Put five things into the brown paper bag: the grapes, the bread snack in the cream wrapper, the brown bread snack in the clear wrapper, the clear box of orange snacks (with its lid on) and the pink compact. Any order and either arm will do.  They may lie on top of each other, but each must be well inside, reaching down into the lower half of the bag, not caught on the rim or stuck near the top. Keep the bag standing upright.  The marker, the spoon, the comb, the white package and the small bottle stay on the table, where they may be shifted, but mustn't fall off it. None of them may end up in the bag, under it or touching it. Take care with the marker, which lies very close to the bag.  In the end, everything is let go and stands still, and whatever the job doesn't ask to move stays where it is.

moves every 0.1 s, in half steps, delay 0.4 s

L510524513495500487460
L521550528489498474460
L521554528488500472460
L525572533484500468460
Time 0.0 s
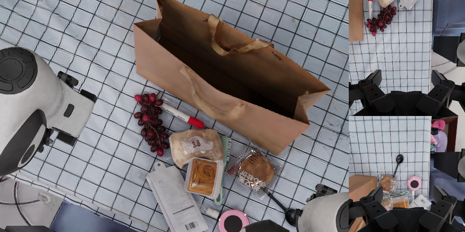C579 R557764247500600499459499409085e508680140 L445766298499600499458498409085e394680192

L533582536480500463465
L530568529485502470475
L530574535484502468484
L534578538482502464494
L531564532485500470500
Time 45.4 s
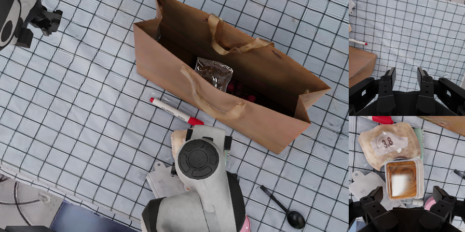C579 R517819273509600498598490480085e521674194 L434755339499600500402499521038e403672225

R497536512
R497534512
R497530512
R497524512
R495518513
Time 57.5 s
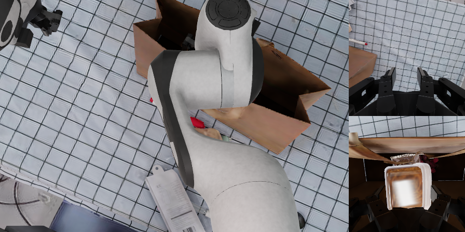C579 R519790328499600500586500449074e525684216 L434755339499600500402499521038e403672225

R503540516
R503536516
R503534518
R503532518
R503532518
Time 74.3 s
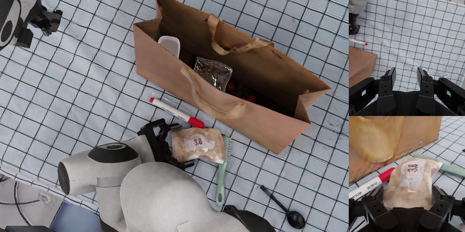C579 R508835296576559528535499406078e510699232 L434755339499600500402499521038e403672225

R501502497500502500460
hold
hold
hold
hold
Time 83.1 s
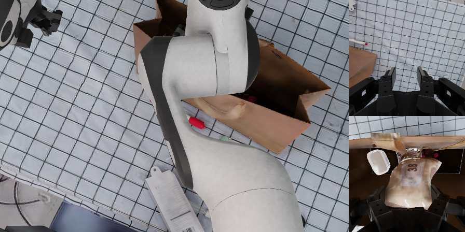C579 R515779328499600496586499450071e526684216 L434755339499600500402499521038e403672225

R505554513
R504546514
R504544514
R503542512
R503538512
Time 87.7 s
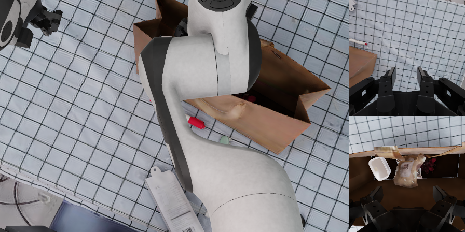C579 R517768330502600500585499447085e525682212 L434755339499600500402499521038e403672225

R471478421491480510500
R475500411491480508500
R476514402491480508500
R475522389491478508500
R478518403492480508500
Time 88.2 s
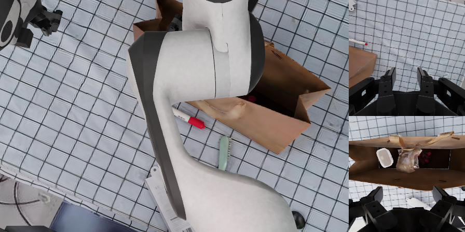C579 R513751323500600499588500452085e523678204 L434755339499600500402499521038e403672225

R487528403495480509500
R497538406496478510500
R502552402496476510500
R503546420498480510500
R510554426499480509500
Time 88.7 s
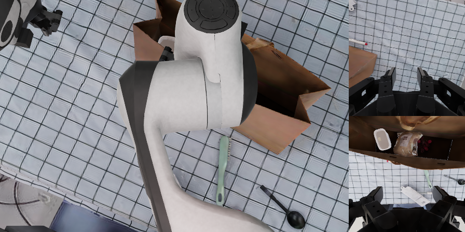C579 R509753308498600494592499462085e521674192 L434755339499600500402499521038e403672225

R517560432499480509500
R524568429499478509500
R521558441499482509500
R521560441500482511500
R522560440500480511500
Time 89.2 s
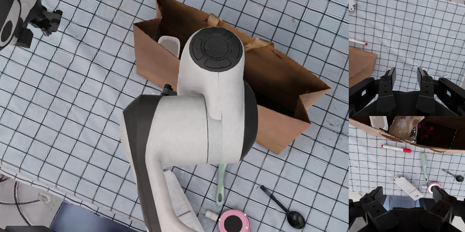C579 R510761295497600491596501473085e519672183 L434755339499600500402499521038e403672225

R525568435500478511500
R520556446501482508500
R520558444501482508500
R521560443500480511500
R524566438500480511500
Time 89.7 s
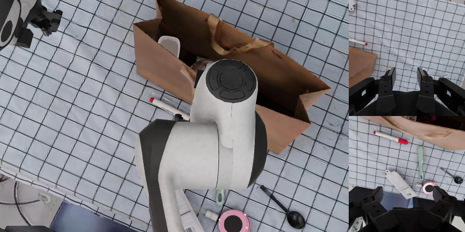C579 R516773285495599488599503484085e519672178 L434755339499600500402499521038e403672225

R521554448499482509500
R521556448501482508500
R522560445501482508500
R526566439500480511500
R521554448499482509500
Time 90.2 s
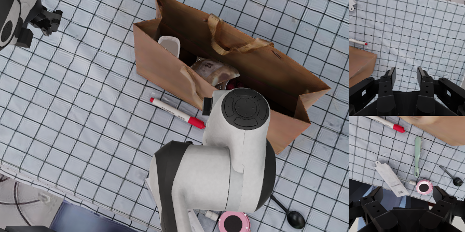C579 R521785275494599486600505494085e519672176 L434755339499600500402499521038e403672225

R523556447499482509500
R523558447501482508500
R526566443501480508500
R523556451501482508500
R525560450499482509500
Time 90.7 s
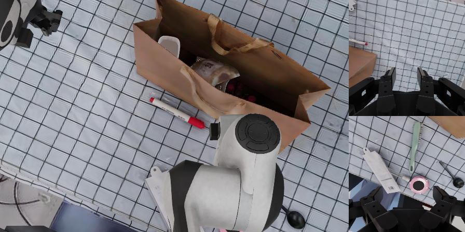C579 R525795267494598483600507503085e520672175 L434755339499600500402499521037e403672225

R525564450499480509500
R528572449499480507500
R523566458499482507500
R517564464498486505500
R513560475499488503500
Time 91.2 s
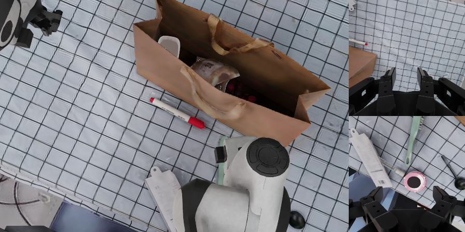C579 R530806257492598482598510514085e521672176 L434755339499600500402499521037e403672225

R511556480499492503500
R510550483499492503500
R509544485499494503500
R511536489499494503500
R509532490499494503500
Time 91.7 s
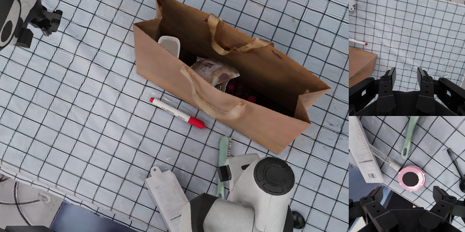C579 R532816251492598481597512521085e523672179 L434755339499600500402499521037e403672225

R509530492499494503500
R509528492
R509528490
R509524492
R508520492
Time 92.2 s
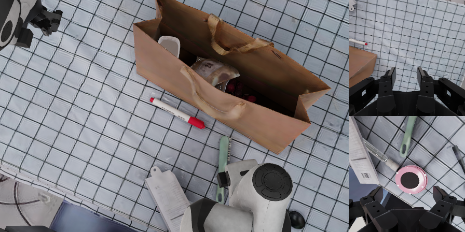C579 R533821249491598480597513522085e524672184 L434755339499600500402499521037e403672225

R508516494
R507512497
R507510497
R507510497
R507510497
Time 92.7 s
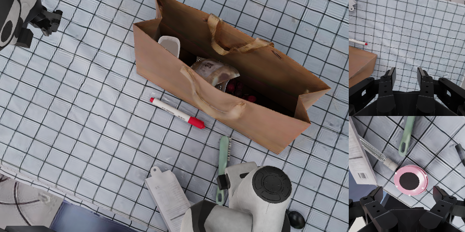C579 R533824248491598480597513522085e525673186 L434755339499600500402499521037e403672225

R507508497
R504506498
hold
hold
hold
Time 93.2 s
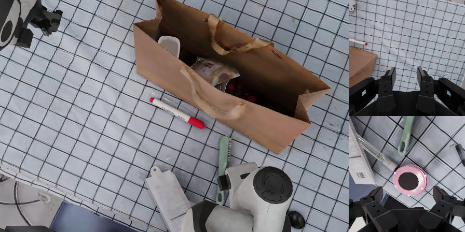C579 R534825247491598480596513523085e525673187 L434755339499600500402499521037e403672225

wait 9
R498504501
R497510499
R497516497
R498522494
R497526493
R496528491
R496528491
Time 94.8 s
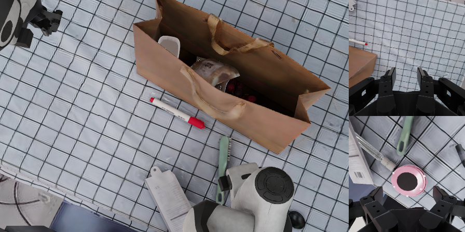C579 R534826248491598480596514524085e525673188 L434755339499600500402499521037e403672225

R496528491
R496528491
R497528493
R497528493
R497528493
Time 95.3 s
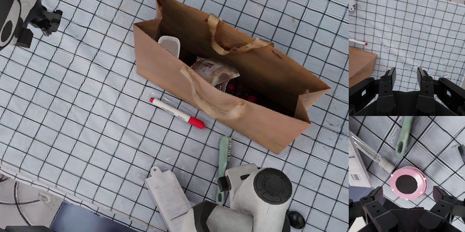C579 R534829247491598480596514524085e526674192 L434755339499600500402499521037e403672225

R497528493
R498528494
R498522494
R496516495
R497510497
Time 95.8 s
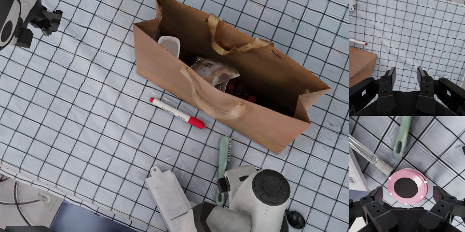C579 R534833247491598480596513524085e527675196 L434755339499600500402499521037e403672225

R497508499
R497506499
R499506498
R499506498
R499504498
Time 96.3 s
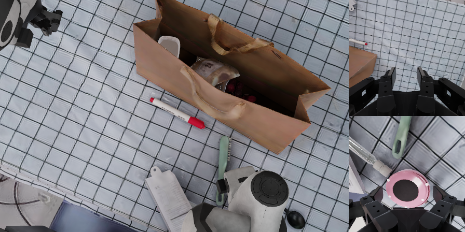C579 R534835247491598480596514524085e528676198 L434755339499600500402499521037e403672225

hold
hold
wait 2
R499500503500500500460
R499500503500500500460
R501500502500500500460
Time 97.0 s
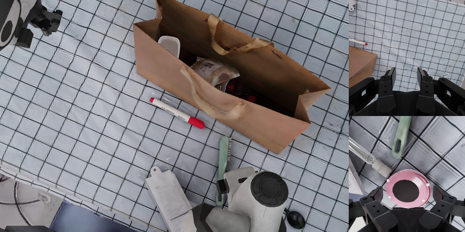C579 R533835246491597480596514524085e528676199 L434755339499600500402499521037e403672225

R500500500500500500460
R500500500500500500460
R500500500500500500460
R500500500500500500460
hold
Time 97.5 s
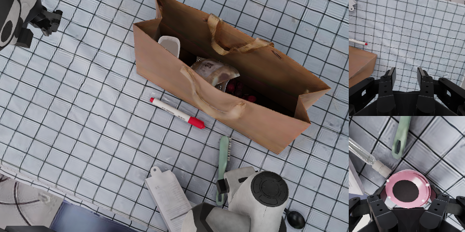C579 R533835246491598480596514524071e528676199 L434755339499600500402499521037e403672225

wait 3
R502472506
R507446510
R504418516
R503396516
R489370526501510497490
R477354532504522494490
R460344539506530493490
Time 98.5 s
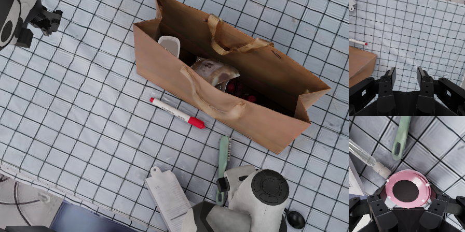C579 R534833248491598480596514524071e527675195 L434755339499600500402499521037e403672225

R448342542505536491490
R445344539505538491490
R447348538504538490490
R448352537504538490490
R451354538502540490490
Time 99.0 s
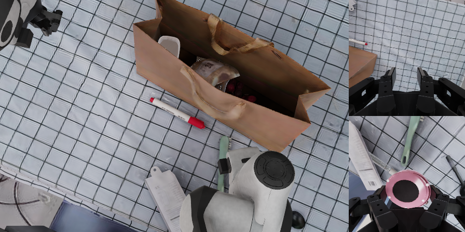C579 R531813257490598483598512516071e523672181 L434755339499600500402499521037e403672225

R452356540502540490490
R452356540502540490490
R453358544502540490490
R455360547502542490490
R465372565502542490490
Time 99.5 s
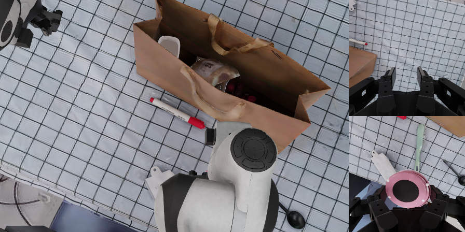C579 R520787268492599491600508495071e518672167 L434755339499600500402499521037e403672225

R474384581502544488490
R493420590498536490490
R510452596495528489490
R524476598493522490490
R528490571492518491490
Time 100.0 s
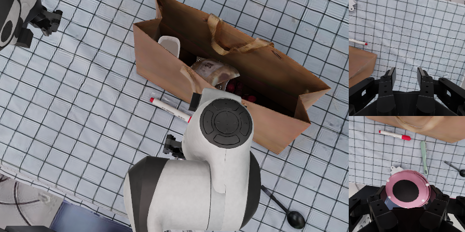C579 R509763280493600498596506473071e516672165 L434755339499600500402499521037e403672225

R530496570492516492490
R531498574492516492490
R533496584493516490490
R530494565495512489490
R530496570496512491490
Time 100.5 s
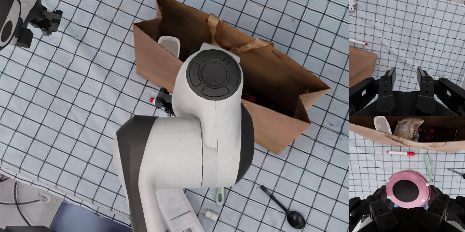C579 R507755298495600501591505460071e518672179 L434755339499600500402499521037e403672225

R529496574496514491490
R532494580496516491490
R531494567496514491490
R534496559494512492490
R536496548494510492490
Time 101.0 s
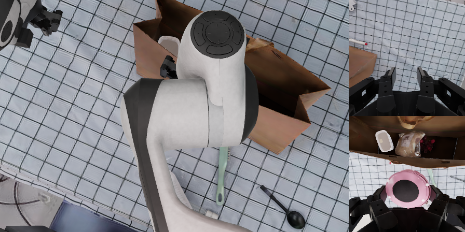C579 R509756312496600501589505455071e521674192 L434755339499600500402499521037e403672225

R535494542494508492490
R536492534496508491490
R536490528496508491490
R534490523496508491490
R533490516494508492490
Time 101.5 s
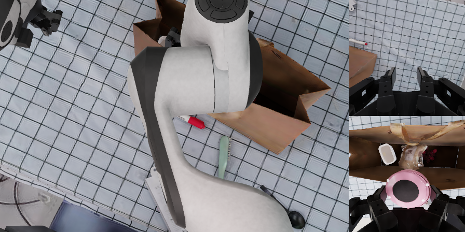C579 R511758323496600502588504452071e524677202 L434755339499600500402499521037e403672225

R532490515494508492490
R532490515496508491490
R534488514496508491490
R532488508496508491490
R529486503496508491490
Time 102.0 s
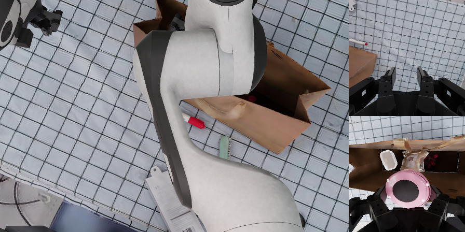C579 R513759328496600502587504452071e525680208 L434755339499600500402499521037e403672225

R529486496496506491490
R527486493496506491490
R527486493496506491490
R527486493496506491490
R524486494497506493490
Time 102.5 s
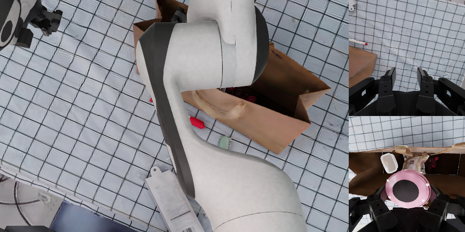C579 R514760331496600502587504451071e526681211 L434755339499600500402499521037e403672225

R516490496498504494490
R507496497
hold
hold
R496502500
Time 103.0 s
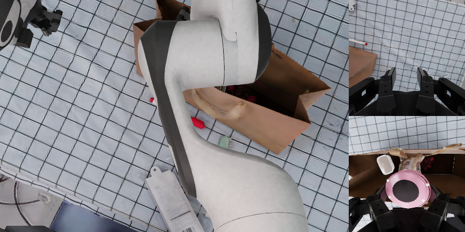C579 R517758331500600500586500449071e526681211 L434755339499600500402499521037e403672225

R496502500
R496502500
R496502500
hold
hold
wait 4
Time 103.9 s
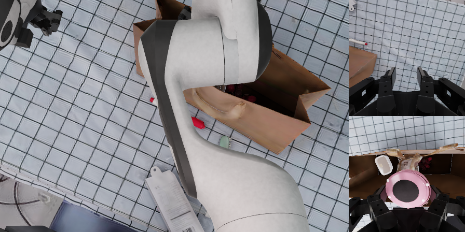C579 R517758330500600500586500448071e526681211 L434755339499600500402499521037e403672225

R503522501504500498490
R503546501507500497490
R502566504511500495490
R501580502513500495490
R503590501511500495490
R504596500507500497490
R505574502506500498490
R506576504
R508580508506500499490
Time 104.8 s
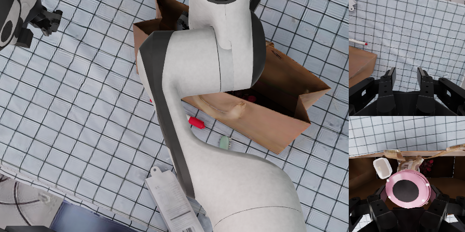C579 R517766331503600503586499449071e526682212 L434755339499600500402499521037e403672225

R508566508506500499490
R509572507
R511568506
R511566506
R509548505
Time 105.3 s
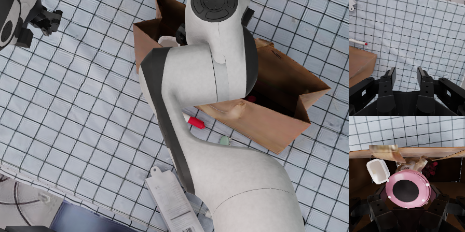C579 R517781332504600503586498449071e527684215 L434755339499600500402499521037e403672225

R509540505
R509534505
R509532505506502499490
R508530503
R508528503
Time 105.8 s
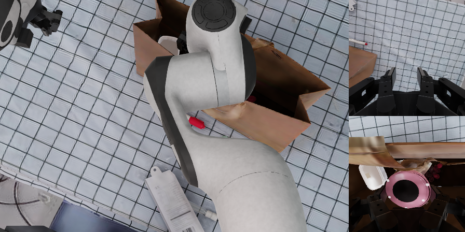C579 R518793332504600503586499449071e528687219 L434755339499600500402499521037e403672225

R508526503
R508524503
R508524503
R508520503
R507514501
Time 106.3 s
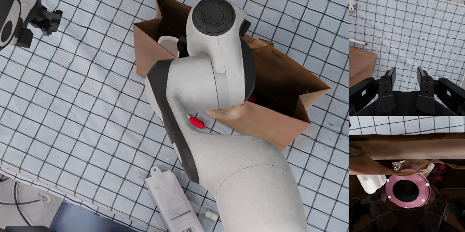C579 R518798333503600504586499449071e529688221 L434755339499600500402499521037e403672225

R507508501
R509504501
R509504501
R509504501
R508502499
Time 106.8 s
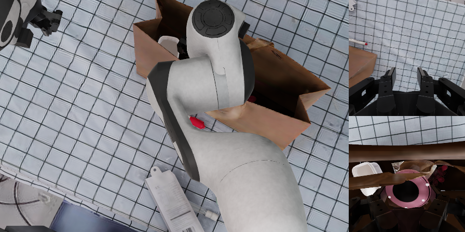C579 R518801333503600504586499449071e529689223 L434755339499600500402499521037e403672225

R505500496
R502498495
R500496496
R500494496
R500494496
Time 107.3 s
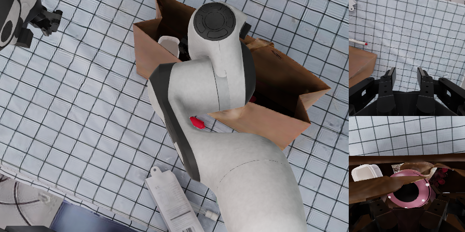C579 R519802334504600506586500448071e529689223 L434755339499600500402499521037e403672225

R501494497
R501496497
hold
hold
hold
